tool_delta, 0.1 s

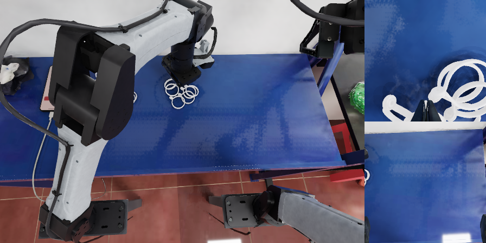R 265 252 232, -2 89 45, 100 1 2, 98. L 11 527 322, -2 100 -3, 57 -1 -82, 3. Camera 556, 3 94 35, 100 -3 0

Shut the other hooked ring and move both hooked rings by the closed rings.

R500500500 L501499490502503500497
